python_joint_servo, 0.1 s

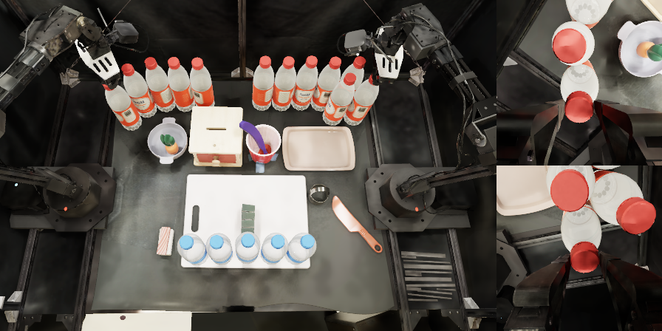R joints -70 -12 15 1 86 -60, 279 -366 225, 1 1 -100, 99 -16 1, 30. L joints 63 -15 16 0 86 24, 259 350 227, 2 -1 -100, -78 -62 -1, 30. Camera -291 -10 1020, 37 -1 -93, 0 -100 1
right.servo_j([-1.230, -0.203, 0.261, 0.014, 1.499, -1.055])
right.gripper.move(0.030)
left.servo_j([1.102, -0.257, 0.285, 0.007, 1.499, 0.425])
left.gripper.move(0.030)

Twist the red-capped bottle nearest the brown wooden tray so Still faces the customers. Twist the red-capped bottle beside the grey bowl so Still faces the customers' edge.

right.servo_j([-1.223, -0.195, 0.239, 0.011, 1.528, -1.258])
right.gripper.move(0.022)
left.servo_j([1.100, -0.239, 0.260, 0.009, 1.526, 0.305])
left.gripper.move(0.021)
